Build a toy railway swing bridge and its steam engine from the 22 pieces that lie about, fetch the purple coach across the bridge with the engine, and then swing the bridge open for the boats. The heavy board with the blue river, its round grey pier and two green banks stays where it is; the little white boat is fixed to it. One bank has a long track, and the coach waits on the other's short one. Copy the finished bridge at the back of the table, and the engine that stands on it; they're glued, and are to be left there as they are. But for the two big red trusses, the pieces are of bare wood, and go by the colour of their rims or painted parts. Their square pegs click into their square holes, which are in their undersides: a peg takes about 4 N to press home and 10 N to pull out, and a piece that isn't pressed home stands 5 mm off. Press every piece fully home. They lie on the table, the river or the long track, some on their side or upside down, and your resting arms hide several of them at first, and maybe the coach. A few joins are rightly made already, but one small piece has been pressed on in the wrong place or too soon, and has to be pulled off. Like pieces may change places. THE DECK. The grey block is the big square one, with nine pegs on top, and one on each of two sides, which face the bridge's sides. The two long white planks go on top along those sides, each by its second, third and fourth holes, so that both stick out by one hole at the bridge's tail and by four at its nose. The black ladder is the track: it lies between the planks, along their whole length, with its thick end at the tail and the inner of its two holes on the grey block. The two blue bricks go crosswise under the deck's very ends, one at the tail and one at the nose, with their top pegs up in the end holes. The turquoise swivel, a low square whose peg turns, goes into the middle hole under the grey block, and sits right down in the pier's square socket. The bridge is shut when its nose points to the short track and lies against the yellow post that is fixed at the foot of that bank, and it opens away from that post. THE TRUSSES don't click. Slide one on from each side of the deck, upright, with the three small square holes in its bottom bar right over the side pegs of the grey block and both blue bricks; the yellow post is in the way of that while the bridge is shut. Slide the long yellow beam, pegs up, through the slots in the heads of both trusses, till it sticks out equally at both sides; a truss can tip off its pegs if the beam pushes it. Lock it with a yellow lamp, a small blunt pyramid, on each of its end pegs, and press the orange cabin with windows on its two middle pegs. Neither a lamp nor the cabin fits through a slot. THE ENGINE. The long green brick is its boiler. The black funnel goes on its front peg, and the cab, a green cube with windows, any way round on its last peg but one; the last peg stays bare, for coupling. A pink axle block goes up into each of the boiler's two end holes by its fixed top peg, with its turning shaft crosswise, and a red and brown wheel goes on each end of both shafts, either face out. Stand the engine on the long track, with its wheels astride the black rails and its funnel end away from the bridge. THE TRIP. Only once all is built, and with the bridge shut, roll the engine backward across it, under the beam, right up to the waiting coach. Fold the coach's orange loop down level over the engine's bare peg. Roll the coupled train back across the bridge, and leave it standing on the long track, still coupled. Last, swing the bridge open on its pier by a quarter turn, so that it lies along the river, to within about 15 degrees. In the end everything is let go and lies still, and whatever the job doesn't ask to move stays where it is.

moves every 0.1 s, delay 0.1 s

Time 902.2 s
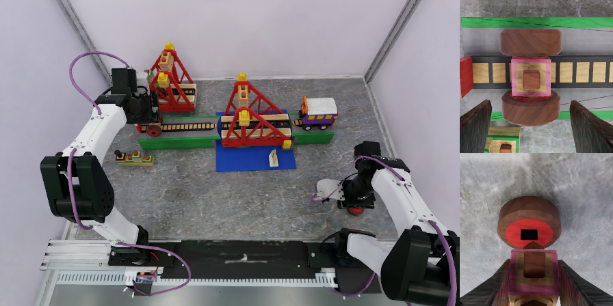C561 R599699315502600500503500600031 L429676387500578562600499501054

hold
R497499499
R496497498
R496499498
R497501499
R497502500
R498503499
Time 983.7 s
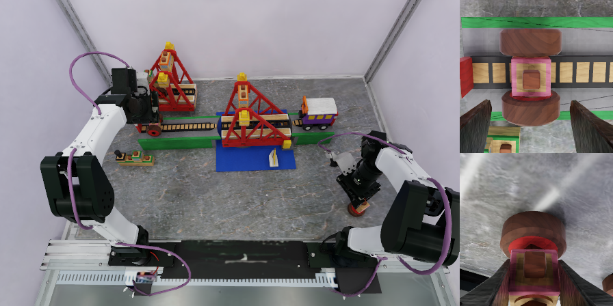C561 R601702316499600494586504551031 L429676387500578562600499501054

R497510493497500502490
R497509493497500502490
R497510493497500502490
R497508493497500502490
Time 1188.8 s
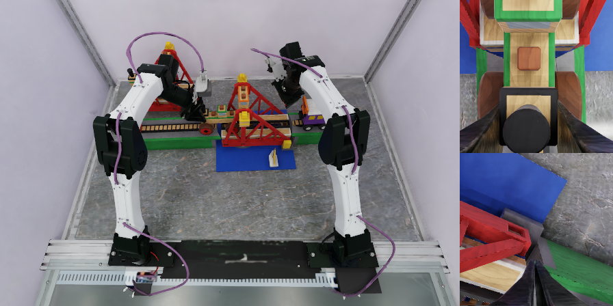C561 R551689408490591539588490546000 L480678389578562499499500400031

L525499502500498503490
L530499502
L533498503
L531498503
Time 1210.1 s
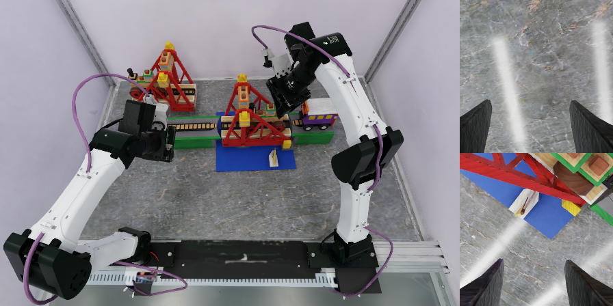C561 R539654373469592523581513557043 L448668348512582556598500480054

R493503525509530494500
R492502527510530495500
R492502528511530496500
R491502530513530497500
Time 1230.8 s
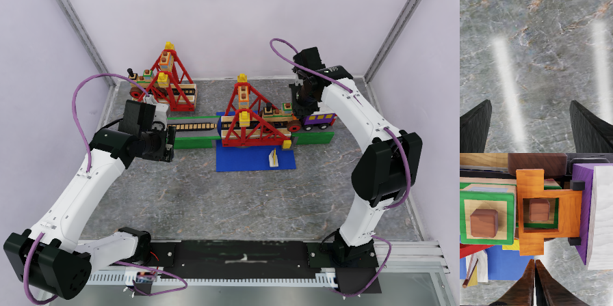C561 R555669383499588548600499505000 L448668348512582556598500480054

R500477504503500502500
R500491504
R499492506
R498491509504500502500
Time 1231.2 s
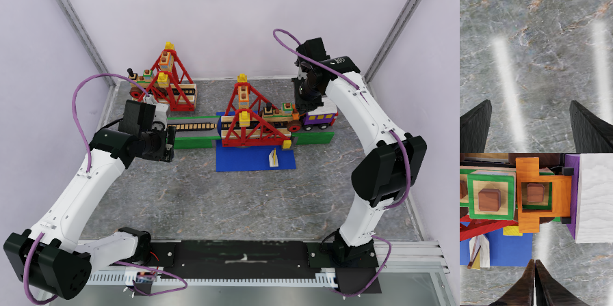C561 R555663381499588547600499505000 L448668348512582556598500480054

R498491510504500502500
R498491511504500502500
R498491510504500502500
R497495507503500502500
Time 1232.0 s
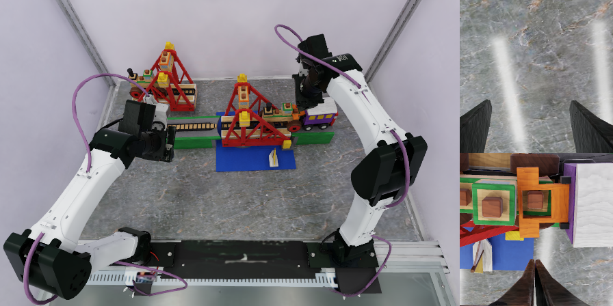C561 R555661383498587549600500504000 L448668348512582556598500480054

hold
hold
hold
hold
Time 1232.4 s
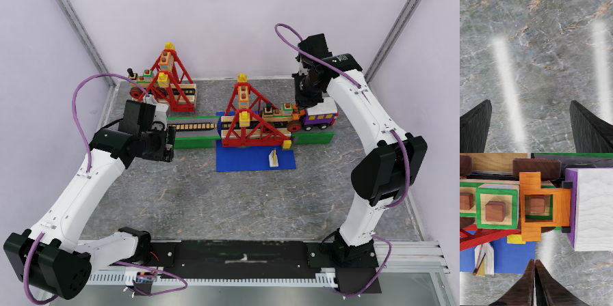C561 R555661384497586550600501504000 L448668348512582556598500480054

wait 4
R492488503499500500540
R484476507499501500540
R482481509499501500540
R484493503499501499518
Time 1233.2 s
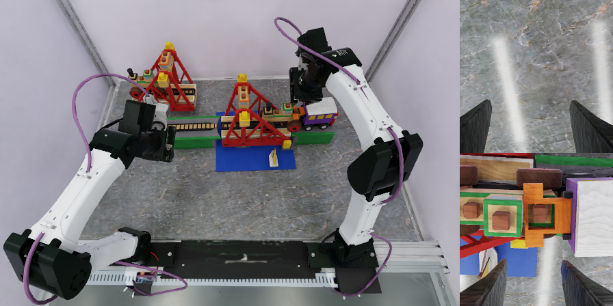C561 R553657388496585552600502504040 L448668348512582556598500480054

R490509493495501497514
R494512494496502497506
R496512498497502497500
R496510499498502497500
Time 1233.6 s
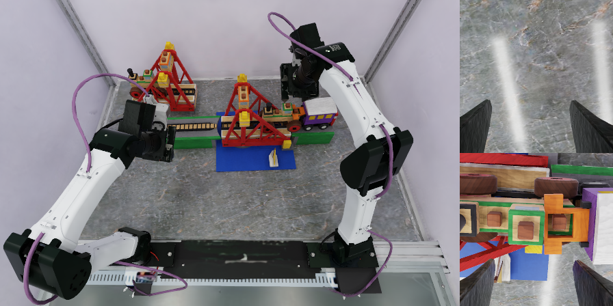C561 R549657389495586551600503504055 L448668348512582556598500480054

R495510500498502497500
R493511501498502497500
R495509501499502498500
R497504500
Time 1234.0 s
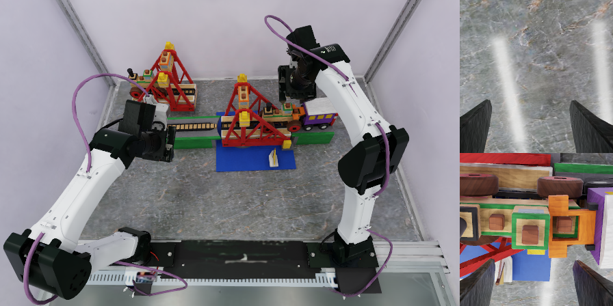C561 R548659389497587549600502504055 L448668348512582556598500480054

hold
hold
hold
R500507501
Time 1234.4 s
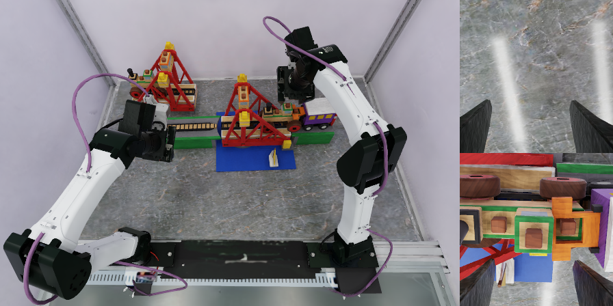C561 R548660389497587549600502503055 L448668348512582556598500480054

R500514503
R500518504
R500511504
R501505506503500500500
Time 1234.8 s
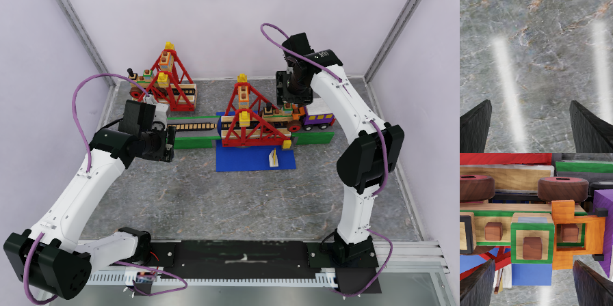C561 R548665389498588548600500502055 L448668348512582556598500480054

R502503506503500500500
R502504505
R503503505
R504504505
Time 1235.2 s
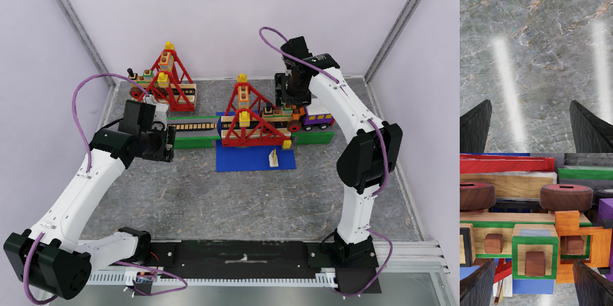C561 R547668391498587549600501502055 L448668348512582556598500480054

R504505504
R503505503
R503502502
R503499502
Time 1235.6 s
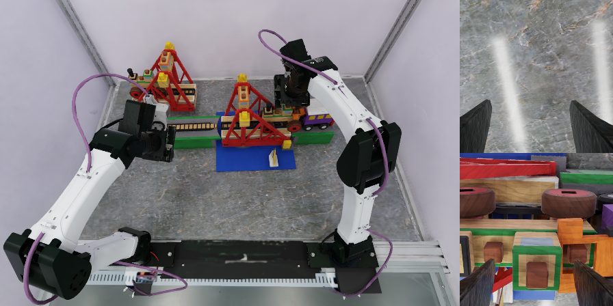C561 R547670391498587549600501502055 L448668348512582556598500480054

R503499501
R503499500
R503499500
R503499500
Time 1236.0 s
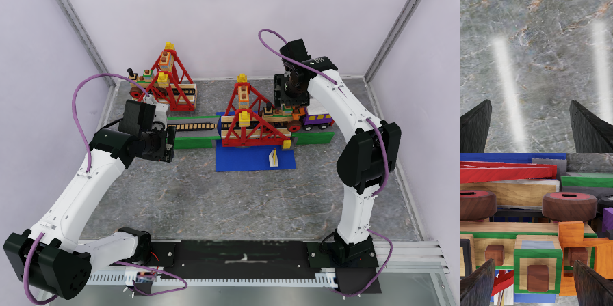C561 R547670392498587550600501502055 L448668348512582556598500480054

R503499500
R503499500
R503499500
R502499500
R501498500
R500498499
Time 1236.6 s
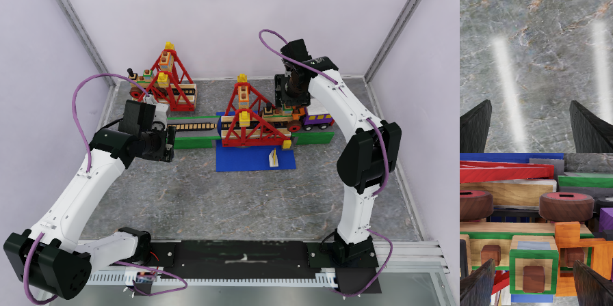C561 R547670392498587550600501503055 L448668348512582556598500480054

hold
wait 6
R500499499500500500462
R500498500500500500462
R500499500500500500473
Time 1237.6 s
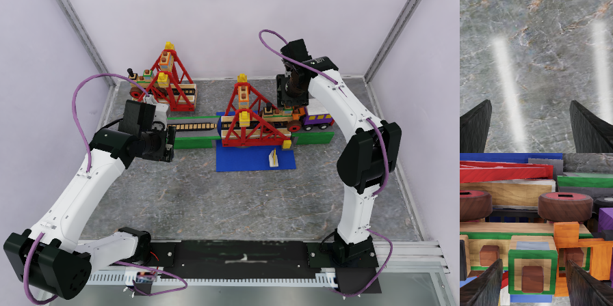C561 R548670392498587550600500503038 L448668348512582556598500480054

R500499500500500500487
R500499500500500500487
R500499500500500500487
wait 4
R494499499
R488499499
R483499499
R479500499
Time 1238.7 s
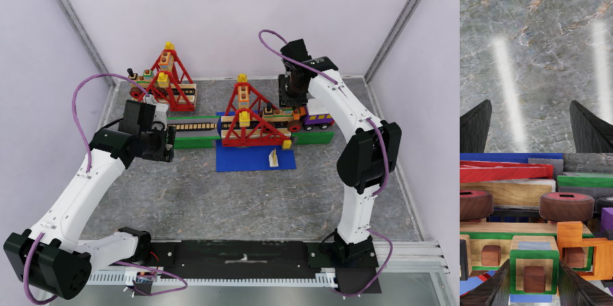C561 R547670392499587550600500503031 L448668348512582556598500480054

R472501500
R469503501
R471503501
R473503501
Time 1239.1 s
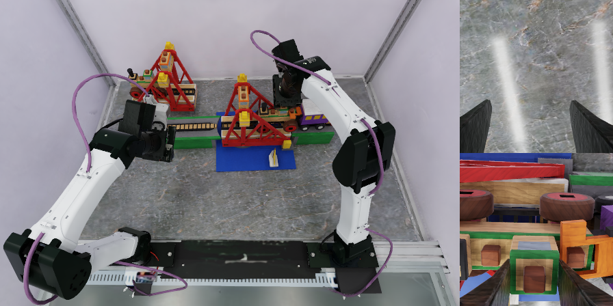C561 R543670391500587550600498503031 L448668348512582556598500480054

R477503500
R479503500
R480503501
R480503501
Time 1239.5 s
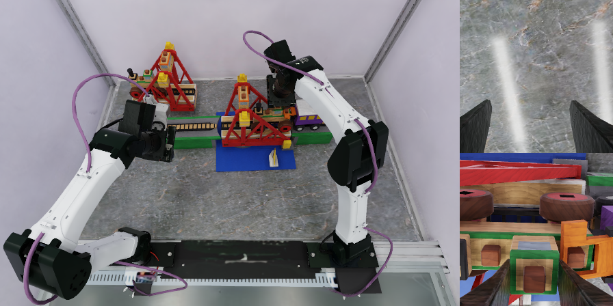C561 R538670391500586550600498503031 L448668348512582556598500480054

R479503501
R480503500
R482503500
R485503501
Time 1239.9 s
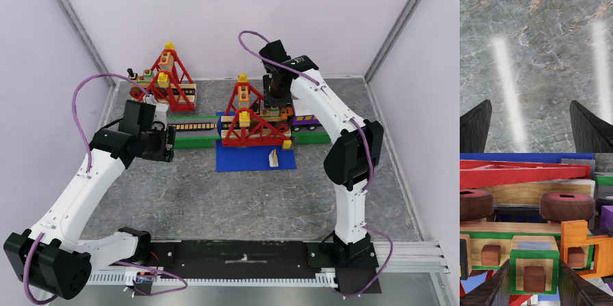C561 R536670391501587550600498502031 L448668348512582556598500480054

R487503501
R487503501
R487503501
R487503501
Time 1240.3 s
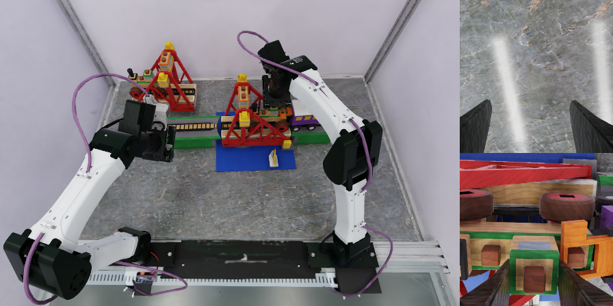C561 R535670391501587550600498502031 L448668348512582556598500480054

R488503501
R491503501
R495502501
R497502501
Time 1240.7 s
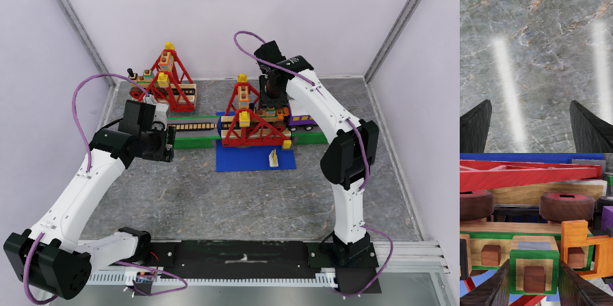C561 R533670391500587550600498502031 L448668348512582556598500480054

R498501501
R498501501
hold
hold
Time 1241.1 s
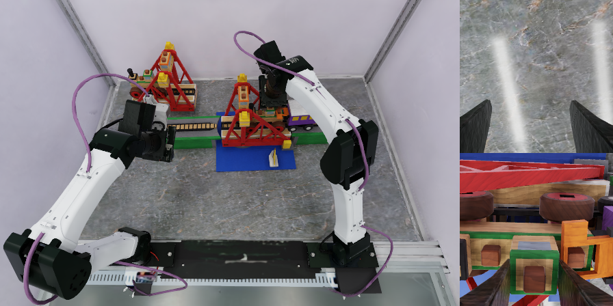C561 R533670391500587550600499502031 L448668348512582556598500480054

hold
R500501500500501500508
R501501500
R501500500500500499525
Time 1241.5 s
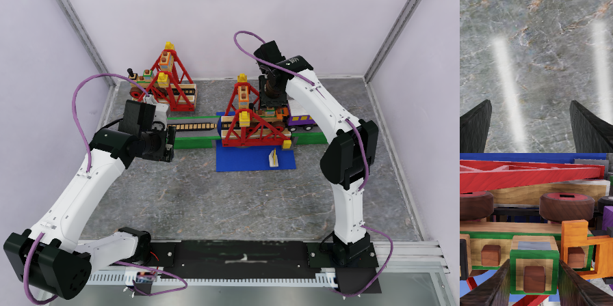C561 R533670391500587550600499502031 L448668348512582556598500480054

R501500500500500499525
R501501500500500499519
R503503500
R505504499
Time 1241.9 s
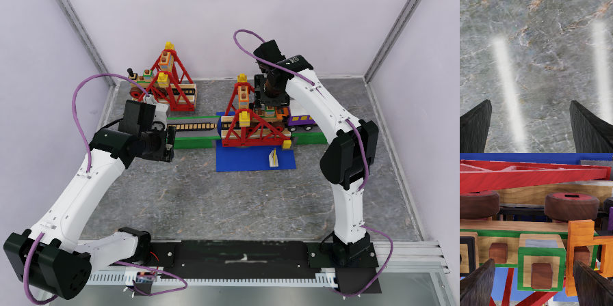C561 R531669391498587550600501503056 L448668348512582556598500480054

R505503499
R505504499
R505504499
R505503499
R505493496
R505483493
R509471489499505498500
R512459487500509499500
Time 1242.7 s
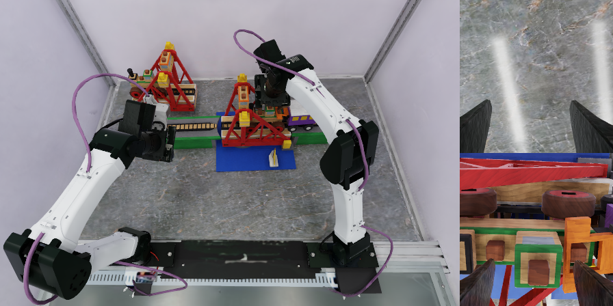C561 R532668391499587550600500502056 L448668348512582556598500480054

R518470487499515499460
R523487486497519499460
R523508487495518498460
R521514490496516499483
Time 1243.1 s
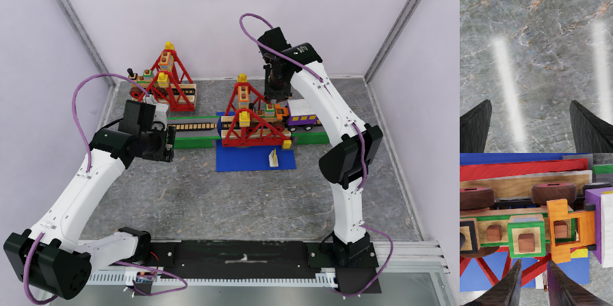C561 R534659390503585552600501491014 L448668348512582556598500480054

R517513492498512499489
R514503496501510501500
R512490501506509502500
R513491501505509502500
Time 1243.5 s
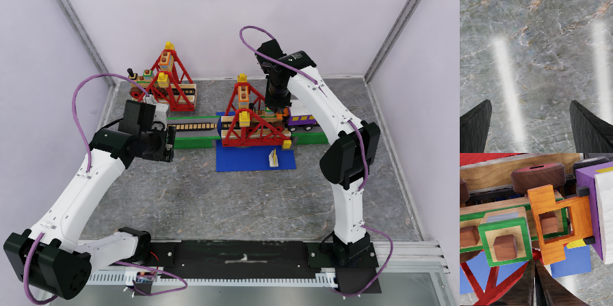C561 R537667387510589545598498482000 L448668348512582556598500480054

R514493501505509501500
R514496501504508500500
R513496501503507500500
R511496501502505500500
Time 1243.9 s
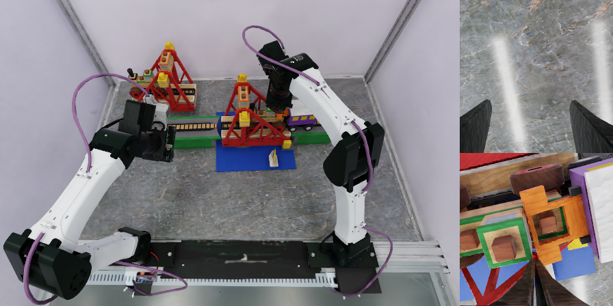C561 R538667387512588547597500477000 L448668348512582556598500480054

R511496501502504500500
R511496501502504499500
R511496501502504499500
R511496501501504499500
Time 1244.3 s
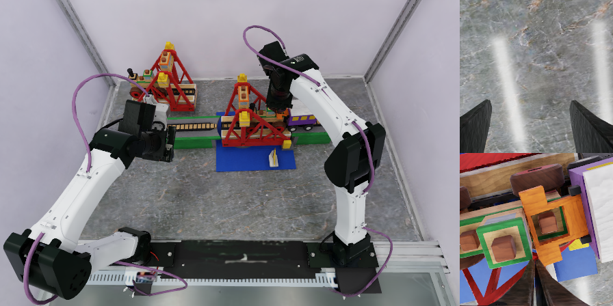C561 R538667387512587547597500476000 L448668348512582556598500480054

R510496501501503499500
R510496500501503499500
R508497500
R504497499
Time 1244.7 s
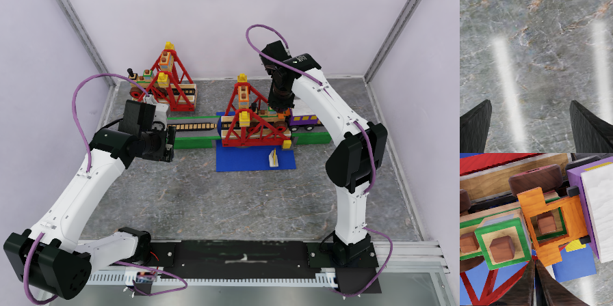C561 R540667387513587547596500473000 L448668348512582556598500480054

R500497500
R495497498
R493497498
R493497498
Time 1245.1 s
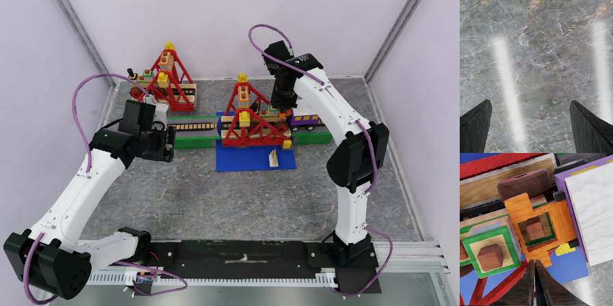C561 R543667387516587548596498471000 L448668348512582556598500480054

R495497498
R495497498
R495497499
R495497499
R495497499
R496497499
R497497499
R499497500
R500497500
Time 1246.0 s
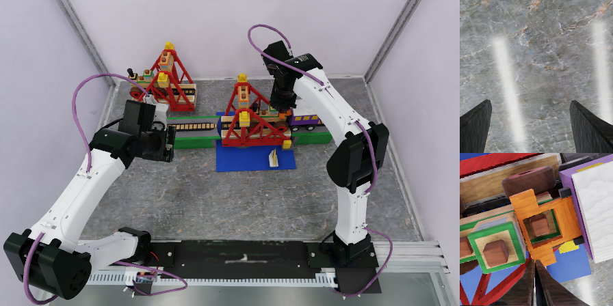C561 R542667387515587547596499472000 L448668348512582556598500480054

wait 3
R504504500
R507509498
R507511498
R507514499
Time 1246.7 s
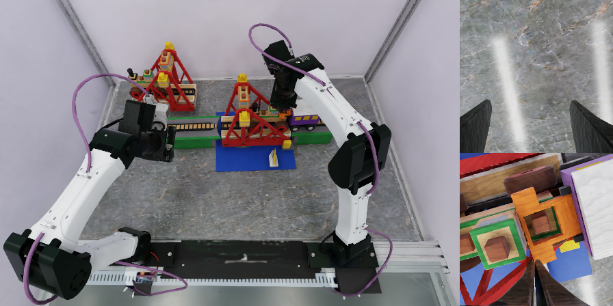C561 R542666386514586548596501472000 L448668348512582556598500480054

R503515502
R502517502
R502517501
R502515501
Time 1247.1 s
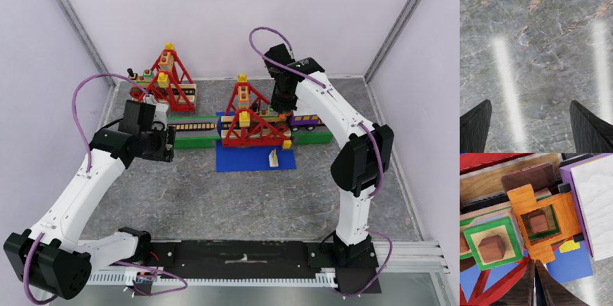C561 R542668386513586549596501472000 L448668348512582556598500480054

R503515500498499499500
R504515499
R504517498497499499500
R504517497496499498500
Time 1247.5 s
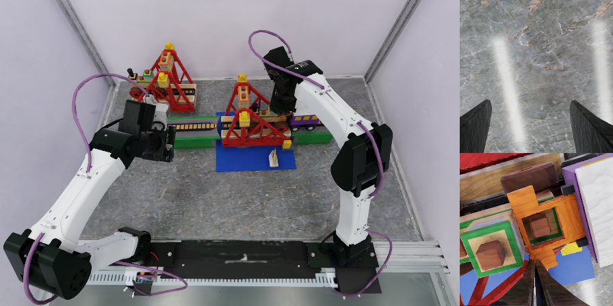C561 R542671386513587548596501472000 L448668348512582556598500480054

R504514498497499498500
R504513499497499498500
R505513499497499498500
R505513499497500498500
R505513499497500498500
R505513499497499498500
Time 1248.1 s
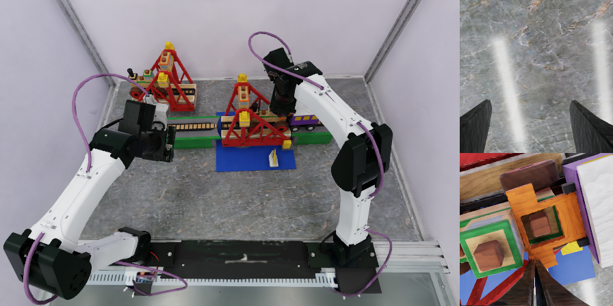C561 R541671385513587548596501472000 L448668348512582556598500480054

R504512499497499498500
R502510499498499498500
R502507499
R502507499
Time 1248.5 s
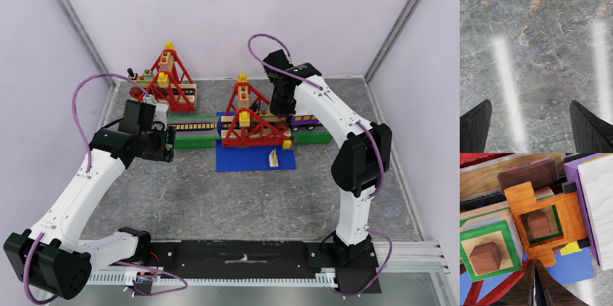C561 R542673385513587547596500473000 L448668348512582556598500480054

R502507499
R502504499
R501502499
R501500500499500500500
R500498500
R500494500500500500500
R500490500
R500483500
R500477500
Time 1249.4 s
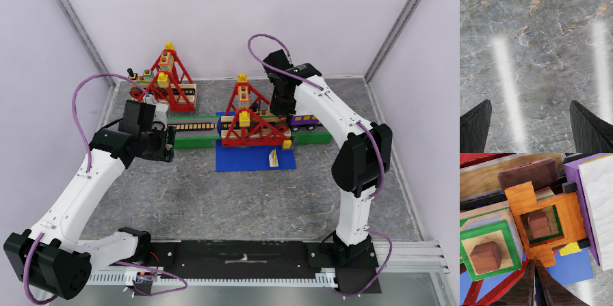C561 R542672385513587547596500473000 L448668348512582556598500480054

R500481500
R500491499
R501501498
R501503498
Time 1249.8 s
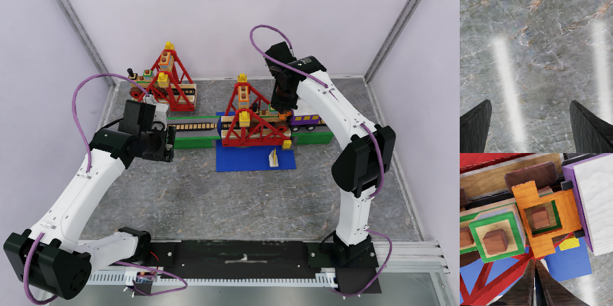C561 R542666385512586549596502473000 L448668348512582556598500480054

R500502500
hold
hold
hold
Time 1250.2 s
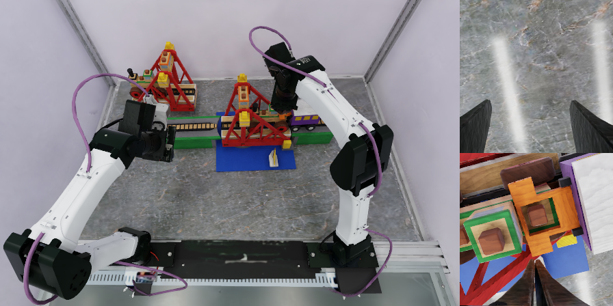C561 R542667385513587547596500473000 L448668348512582556598500480054

hold
hold
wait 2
R498488494
R497477487
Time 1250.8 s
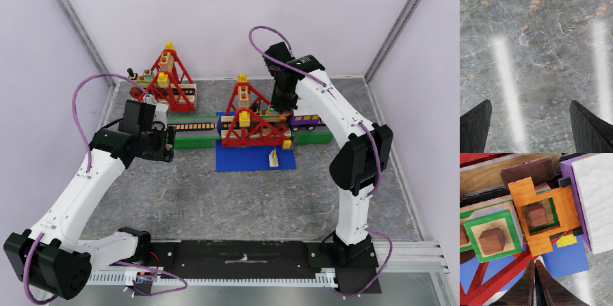C561 R542667385513587547596500473000 L448668348512582556598500480054

R502477483496493500500
R508483480492486500500
R511491474489479500514
R513494471488475501506
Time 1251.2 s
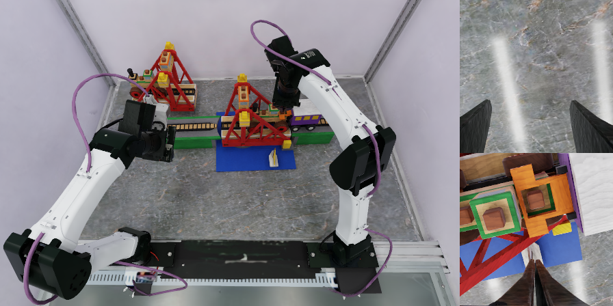C561 R542662382510589545598499480000 L448668348512582556598500480054

R514492474490473502508
R512490474491471503500
R508489480493470505508
R505491484493469505505
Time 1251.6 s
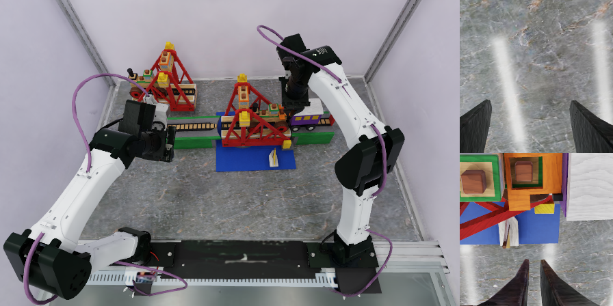C561 R546662378499593536600500502008 L448668348512582556598500480054

R503492489495469506514
R501490493496469507511
R499492496498469509513
R499496497497469509506
